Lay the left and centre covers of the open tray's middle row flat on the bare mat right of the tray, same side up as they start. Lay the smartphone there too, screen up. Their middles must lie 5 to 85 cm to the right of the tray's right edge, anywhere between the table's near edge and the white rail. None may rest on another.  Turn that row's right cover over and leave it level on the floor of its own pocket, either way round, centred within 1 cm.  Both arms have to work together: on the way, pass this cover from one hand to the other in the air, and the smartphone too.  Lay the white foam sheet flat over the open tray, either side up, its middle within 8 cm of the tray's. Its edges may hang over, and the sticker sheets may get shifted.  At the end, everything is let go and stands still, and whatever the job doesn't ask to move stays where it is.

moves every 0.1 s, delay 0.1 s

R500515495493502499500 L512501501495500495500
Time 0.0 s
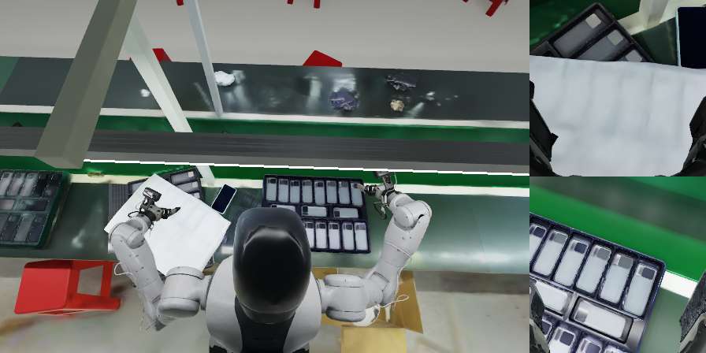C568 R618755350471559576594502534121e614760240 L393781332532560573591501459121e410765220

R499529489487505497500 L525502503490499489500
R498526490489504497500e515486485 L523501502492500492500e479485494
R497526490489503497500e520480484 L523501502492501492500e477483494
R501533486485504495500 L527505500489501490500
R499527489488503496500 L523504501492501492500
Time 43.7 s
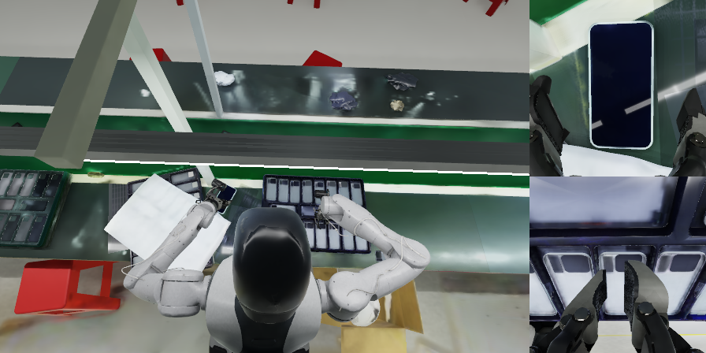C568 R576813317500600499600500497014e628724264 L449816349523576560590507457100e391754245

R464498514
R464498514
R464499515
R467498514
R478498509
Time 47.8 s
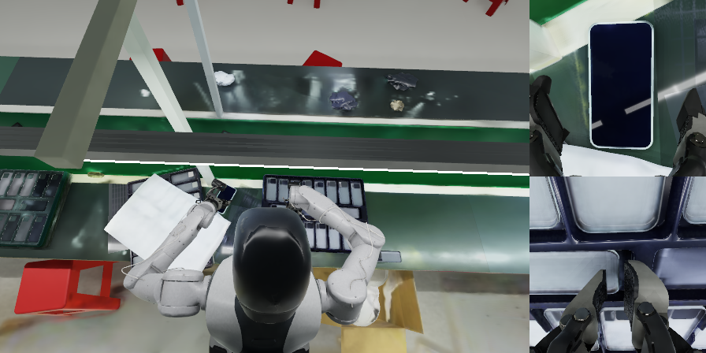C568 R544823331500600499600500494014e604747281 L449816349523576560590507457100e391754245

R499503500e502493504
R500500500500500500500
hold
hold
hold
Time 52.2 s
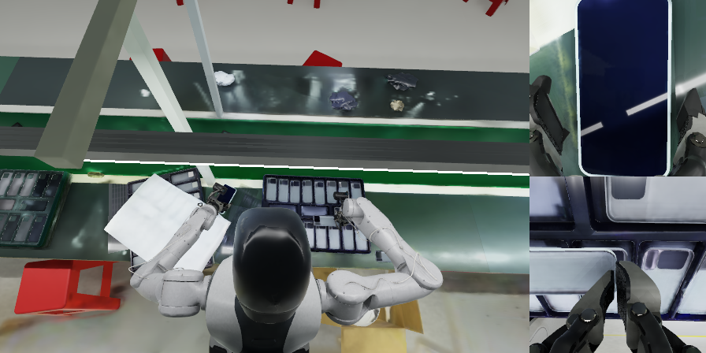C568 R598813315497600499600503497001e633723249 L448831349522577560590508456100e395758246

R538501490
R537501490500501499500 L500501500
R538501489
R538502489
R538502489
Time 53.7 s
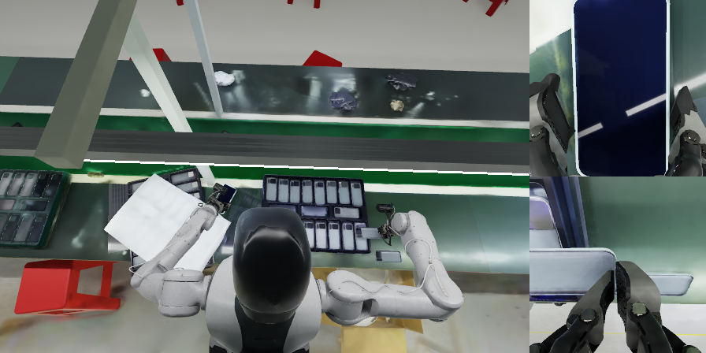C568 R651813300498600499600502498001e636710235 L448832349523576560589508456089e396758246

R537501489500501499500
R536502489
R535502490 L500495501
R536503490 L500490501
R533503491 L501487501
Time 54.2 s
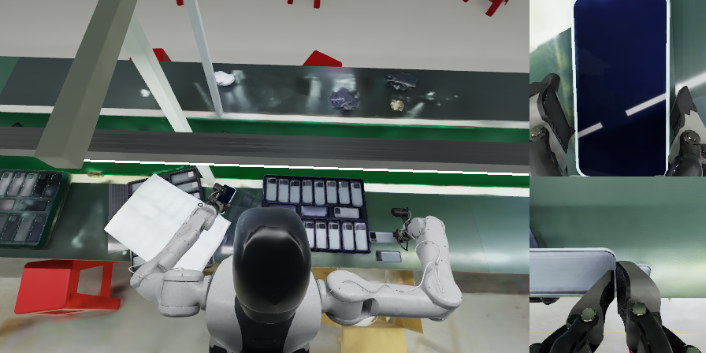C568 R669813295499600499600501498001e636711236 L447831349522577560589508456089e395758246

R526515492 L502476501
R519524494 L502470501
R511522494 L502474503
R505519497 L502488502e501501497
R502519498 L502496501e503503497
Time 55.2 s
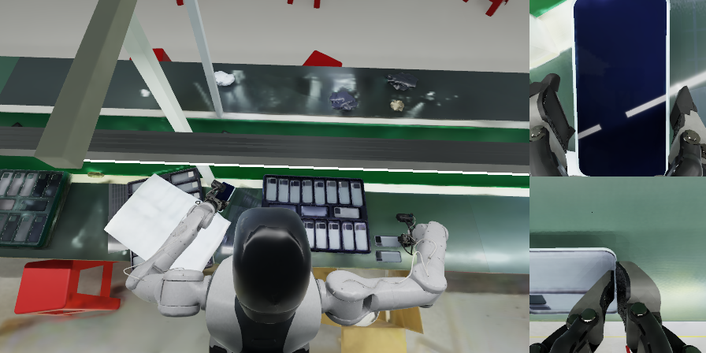C568 R679827292499600499600501497001e634721243 L447821349522577560589508456089e393756245

R500508497
R501508497
R501508498
R501506498
R500503498
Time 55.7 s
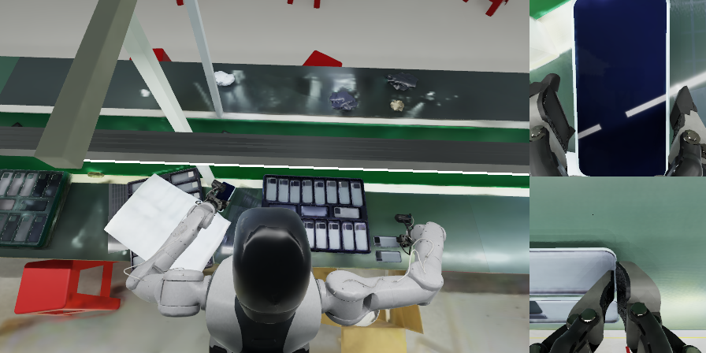C568 R679830292499600499600501497001e633724245 L448821349523577560589508456089e393756245

R501502498
R501501498
R501501498e500502495
R501501498
R499502498
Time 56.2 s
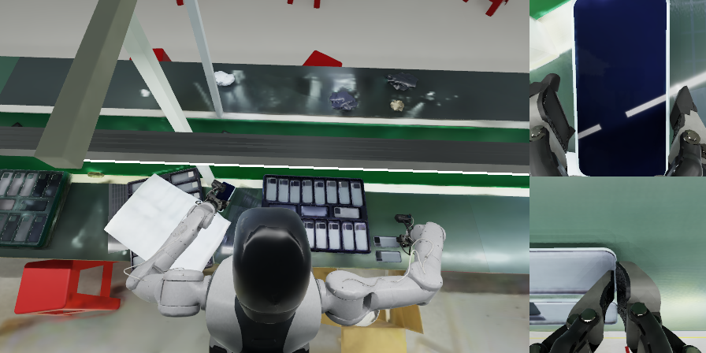C568 R679831291499600499600501497001e633724245 L448821349523577560589508456089e393756245

hold
hold
hold
hold
hold
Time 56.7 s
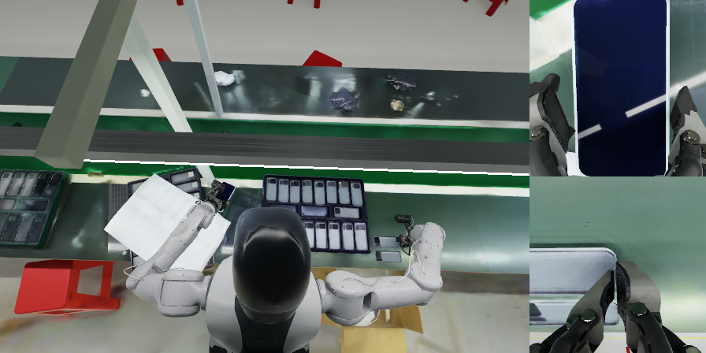C568 R679831291499600499600501497001e633725245 L448821349523577560589508456089e393756245

R500500499500499500514
R500500500500499500514
R500499501501500500510
hold
hold
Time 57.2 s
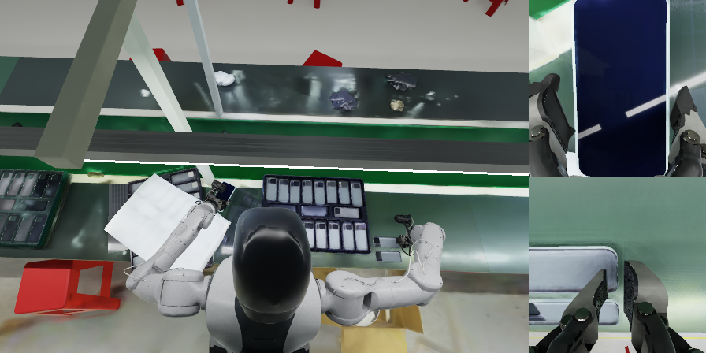C568 R679831291499600499600501498014e633725244 L448821349523577560589508456089e393756245

hold
hold
R500479500 L519488498
R500458500 L538477496
R499457503500501499500 L546475497
R494466506 L539481497
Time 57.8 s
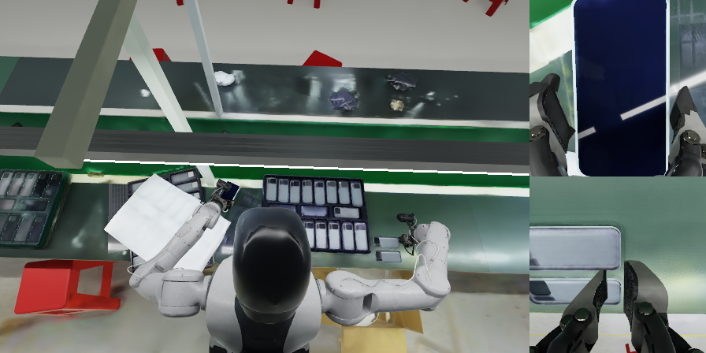C568 R678821291499600499600501497014e635718241 L456815348522577560590509457089e396758247

R489474508500501500500 L533484497
R484480512500505500513 L535486498500502499490
R477485516500508500513 L537488498500503500490
R473488517499507501508 L536490498500504500490
R472489518499507501511 L537492498500505499490e521512510
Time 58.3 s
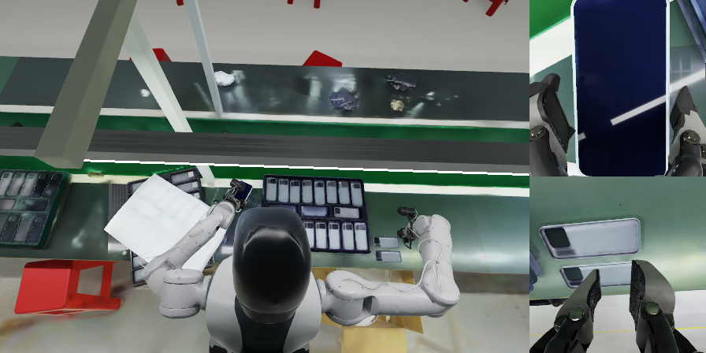C568 R671811296499600498599500488025e636712237 L474808346523577560589508454089e403763252

R470491520500507501510 L537495499500505500490e523512510
R468492520500507501507 L537497498500504499490
R469492519500507501511 L537498498500505500490
R469492520500507502510 L537499498499505500490
R469492520499507502506 L537498498500505500490
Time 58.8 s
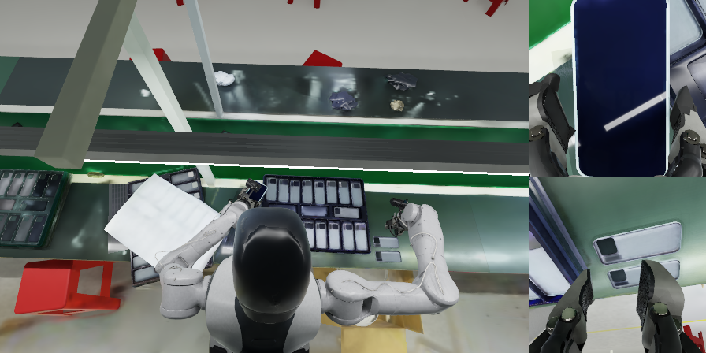C568 R657806305498600496596501473042e635713239 L492805344528577558585508448089e414767258

R468491520499507501511 L537498498500505500490
R468491521500507501511 L538499498499505500490
R469491521500507501507 L537499499500505500490
R469492520500507501511 L537499499500505500490
R468492520500507501510 L537499498500505500490
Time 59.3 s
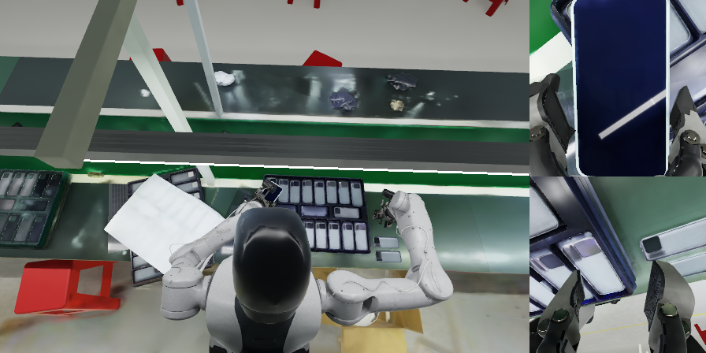C568 R643802315497600495591501458057e635718244 L510804343533576555580508441089e426769264

R469491520499506501507 L537498498500506501490
R469491520500506501511 L537499497500506501490
R468491521500507501510 L537498498500505500490e529500507
R468491519499507501506 L537499498500505500490e529500506
R467491521500507502511 L537499498499505500490
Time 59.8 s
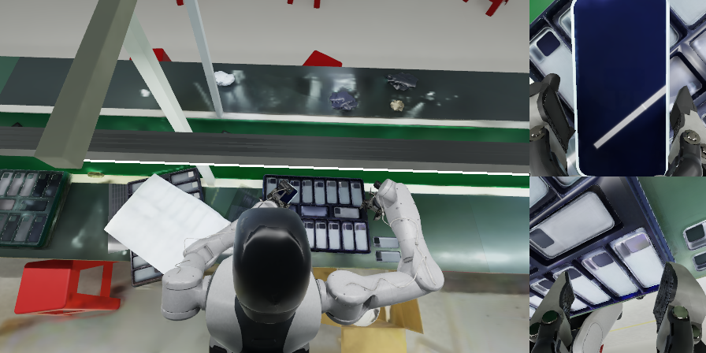C568 R629798324495600493584500446073e633722251 L529803342538576552574508434089e439769269

R468491520500507501511 L537499498500505500490
R469492519499507501507 L538498498500505500490
R470491519499507501511 L537499498500505501490
R471490520500508501510 L537498499500505501490
R471490520500507500506 L537498498500505500490
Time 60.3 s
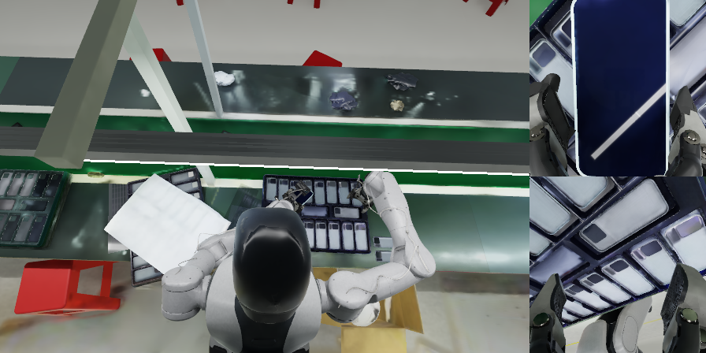C568 R614795334492599493575501434090e629723261 L547802341542577548569508428089e452767273

R472492520498502504511 L537498498500505500490
R483494512499503502510 L522500498500503500490
R493496504501505497507 L507500498
R485496505500509497500e486410525 L515501498500503501490
R473494511500512497500e476398536 L529501498500504501490
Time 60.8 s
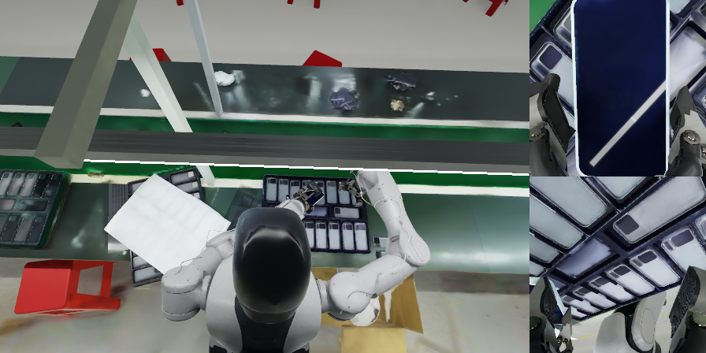C568 R604793341487599491573503432103e626719270 L559801340545576546565508424089e461763276

R476490515500514493500e468400539 L523499498500503500490e513488511
R486487516500517491500e464411536 L508500498e500493510
R493487517500518490500e463426531 L498502501
R503487515501515490500e468443522 L499502500
R502490513501509491500e474462516
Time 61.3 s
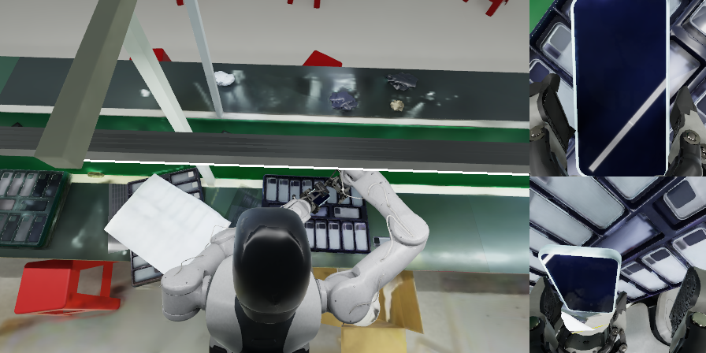C568 R587793344483598490569505428103e619701281 L566800339546576545562508422089e465760278

R496494510501502494500
R487500505 Le496496507
R489502503 Le495495509
R490502502e487490507 L498501502
R492501502e485487508 L499501500
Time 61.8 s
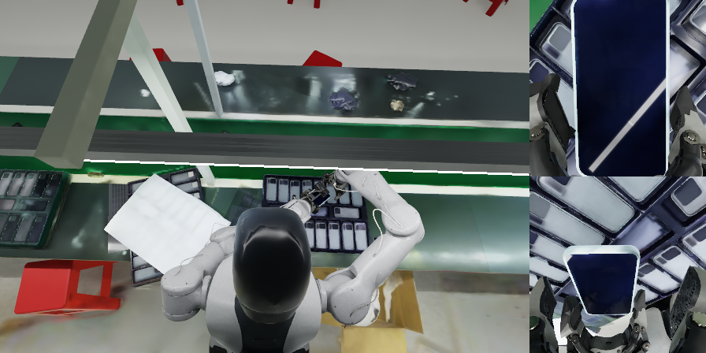C568 R583791349489599492563500422103e611692287 L566800339546576545562508422089e464759280

R497500503
R496500503
R495500502
R494501502e485489506 Le496495508
R495501502e483486506 Le496494509
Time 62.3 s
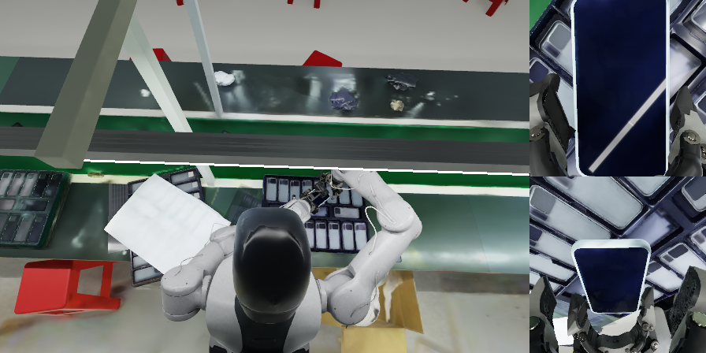C568 R580792349489599492563500422103e607688290 L566801339546577545562508422089e464758281

R502499502
R502499502
hold
hold
R498509499
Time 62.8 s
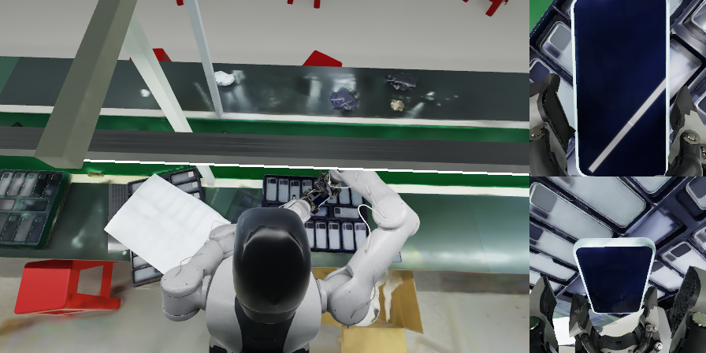C568 R580792350490599491563500422103e603686292 L566801339546577545562508422089e463757283

R495517497501501500500
R493520493
R494517493e490499506
R496513495e486495506
R501510497
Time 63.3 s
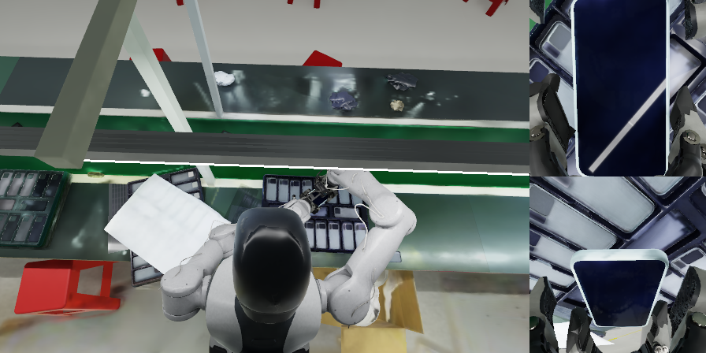C568 R577799349489599493562501422103e601688293 L566801339546577545562508422089e463757283

R500508499
R499508498
R499508498e491498504
R499508498e489497505
R501507498
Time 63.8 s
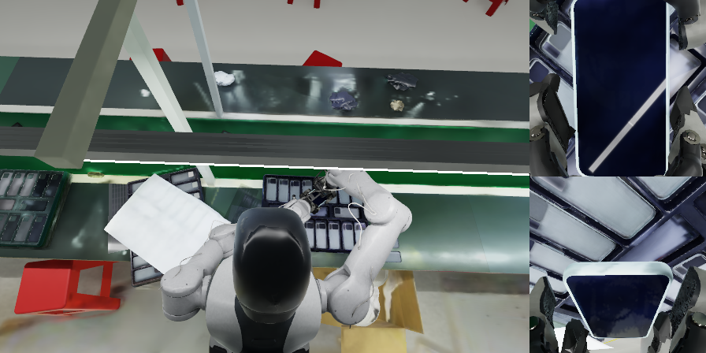C568 R577803348489599493562501422103e598688295 L566801339546577545562508422089e463757283

R500504500
R500503499500500500460
R500502499500500500460
R500501499500500500460e496498501
R499501499500500500460e496498501
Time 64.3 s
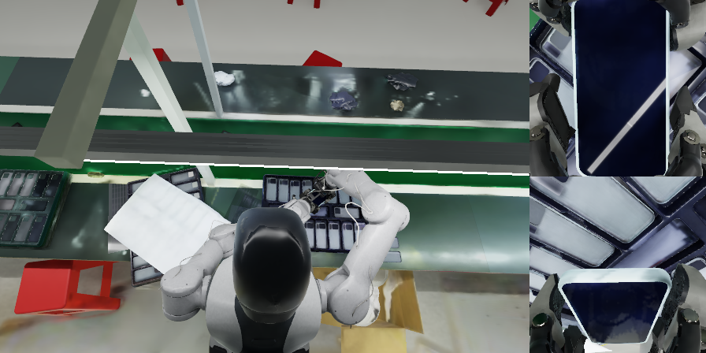C568 R577804348490599493562501422089e597688296 L566801339546577545562508422088e463757283

R500500499500500500460
R500500499500500500460
hold
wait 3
L500500500500500500519
L500500500500500500519
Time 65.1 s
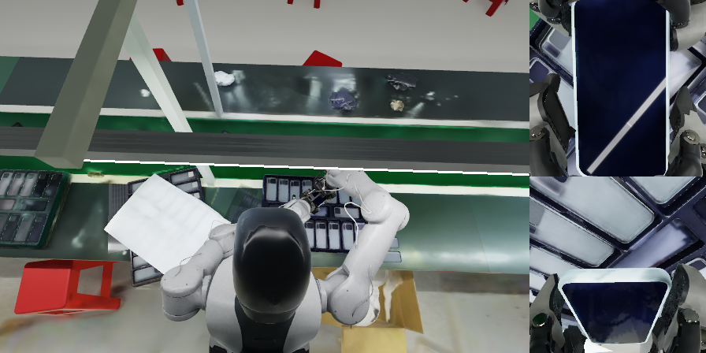C568 R577804348490599493562501422089e596687296 L566801339546577545562508422088e463757283

L500500500500500500516
hold
hold
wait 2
L492490494
L485479487
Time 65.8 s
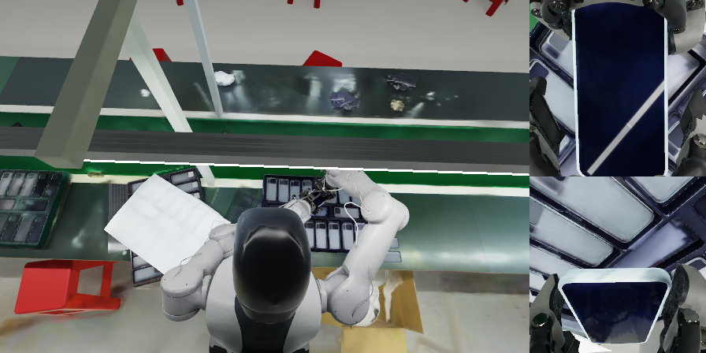C568 R577804348490599493562501422089e596687296 L566800339546576545562508422106e463757283

L484473484
R515500500 L480480488495501503495
R530500500e506499496 L475486492491501507495
R538500500e509499495 L475486498491500507500
R531500499500494499490 L473485497489501508494e489480522
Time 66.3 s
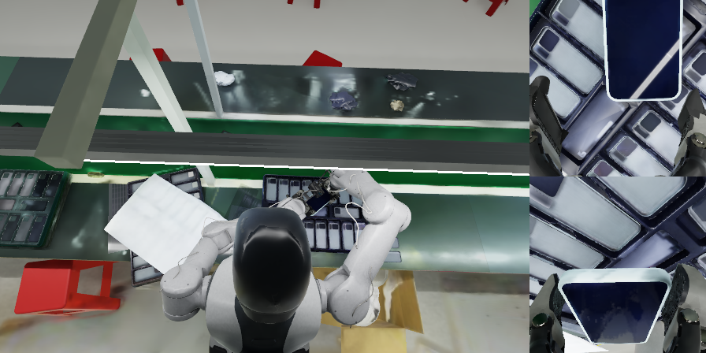C568 R582805347489599493563501422089e597687296 L556791333541582539561507421102e456757286

R523500497500488500490 L468485497488501509495e486475526
R515500497500490500490 L474486502493501508500
R516500496500489500490 L475488499491501508494
R517501495500485500490 L469487496488501509494
R516501495500489499490 L470488506494500509500
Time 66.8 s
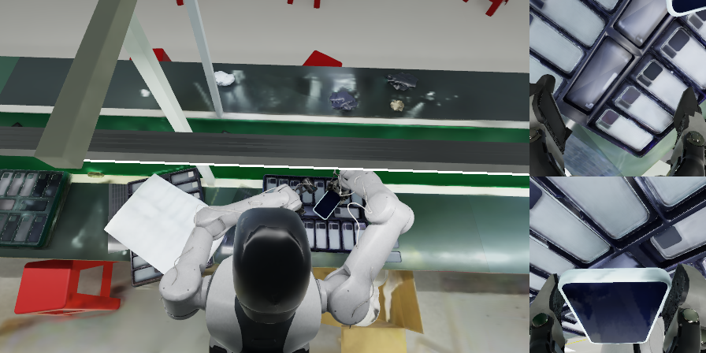C568 R594805345491599491578501437089e599687295 L541784329528595517558498419094e450742299

R515500495500489499490 L471488503493500509494
R517500494499486500490 L468488496489501510495e486447519
R515501494499489500490e508503496 L471489503493500509500
R516501495500489500490e509503496 L471489504493500509494
R515502494500486501490 L468489496488501510495
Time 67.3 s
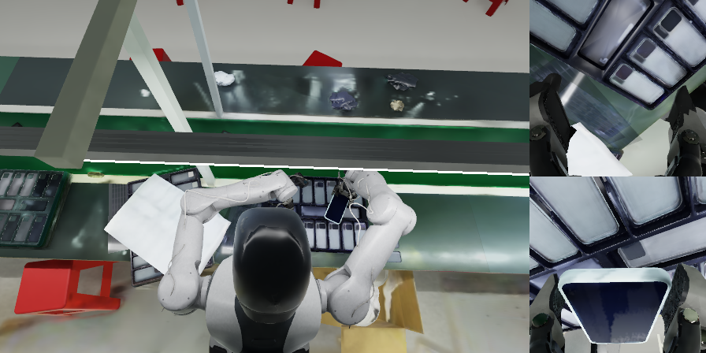C568 R602806343494599489590500456089e600687294 L526778329513599501558494418086e443719309

R515502495499489500490 L471489502492500509500e496456505
R516501495499488499490 L470491503492499510494e500457502
R519502494500485499490 L465491499489500511494
R515502493499489500490 L473493502493500509500
R515501494499489500490 L473496501492500509494
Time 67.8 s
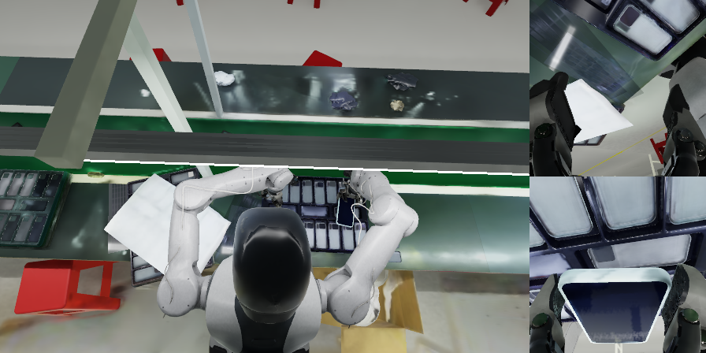C568 R609807340497599488598501480089e602688293 L511773327496598482558488419077e443699310

R519501494500484500490 L466498497487501511495
R516501494500489499490e509501495 L473498503492500509500
R516501495500489499490e510501494 L474501505501494505495
R516501494500484501490 L470504499504491501495
R522502493500482500490 L465508498507488498492e462478491
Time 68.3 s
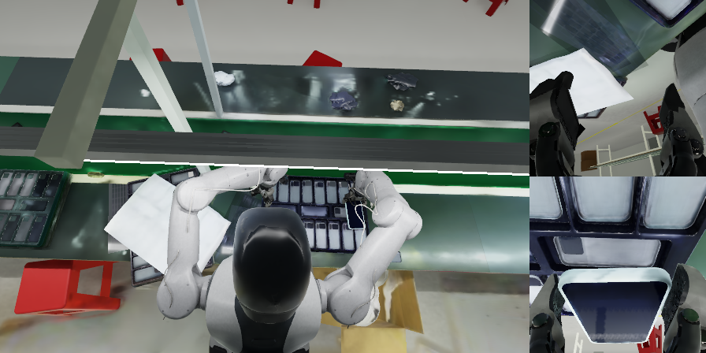C568 R617807337500599487600500505089e605688291 L498773327486595472562486423069e444686308

R524502493500482499490 L467510498510485496495e459477487
R524501493500482500490 L465512498511485497492
R524501493500482500490 L467515497510485496495
R524501493500482499490 L468518497510485496492
R523501493500482499490 L468520497511485496495
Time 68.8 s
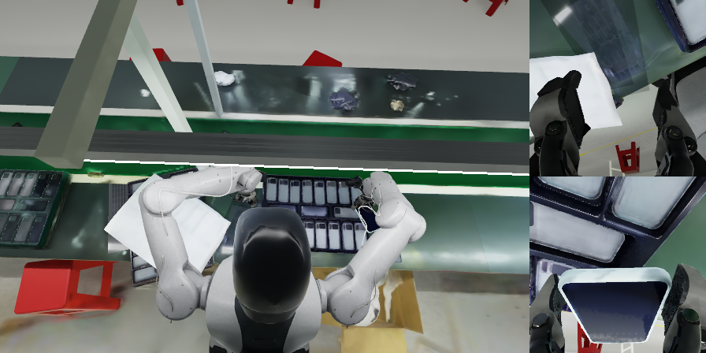C568 R628809333505599488592501540089e607688289 L483779328499599488580494441058e422680303

R523502492500482500490e513503490 L469521496511485496492
R523502492500481500490e515504489 L469522495510485495495
R513501496500490501490 L481515494504492497500e472516488
R513500497500490500490 L481515495505492497495e474518486
R519502495500484500490 L477517499510487495495
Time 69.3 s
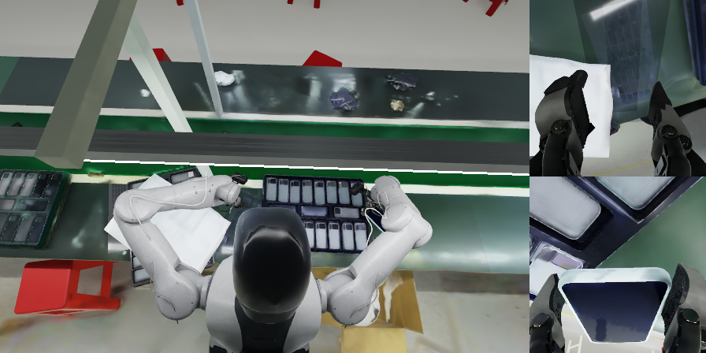C568 R637809329508599489576501565089e612689286 L470788329508599507591496460049e403686295

R524502491500482500490 L469522496509484495492
R524502492500482499490 L469522496509485496494
R523502493500482500490 L469521498510485496492
R522502493500482500490e514505487 L469520498510485495495
R523502493500482500490 L467520499506483498500
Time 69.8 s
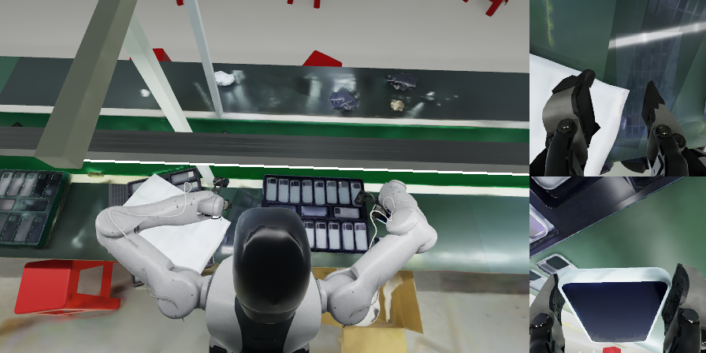C568 R648811325512599492549501587089e615690282 L455797332512594531598493484038e387696284

R519503494501482501490 L466519500502481501500
R512502497501491500490 L482511500501489501500
R511506496500492500490 L481510503501489501500
R513511497500487500490 L472512506501483502500
R510509495499492500490 L478510503500488502500
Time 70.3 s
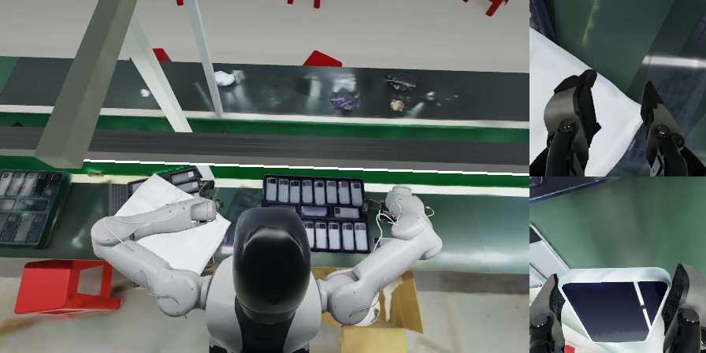C568 R656813323513599496525500597089e619693279 L442803335502592539599494510036e382703278

R505519495 L483508503500491501500
R504531498 L478509506501487502500
R503533496 L477510505501487502500
R502526497 L475510506501485502500e502503503
R501521499 L468511509501482503500e503503505
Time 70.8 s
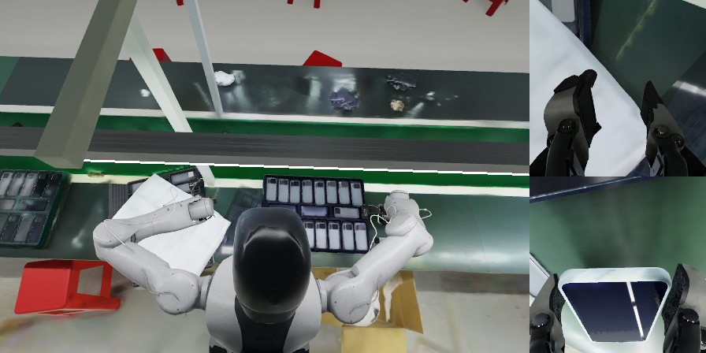C568 R659823322513599496521501598089e619702281 L433807338492591540596496529036e381707276

R500513500 L478507506501489502500
R500510499 L479508506501489502500
R500510500 L472510508501483502500
R500507500 L480508506500488502500e505500508
R500505500 L480508506501489502495e506497510
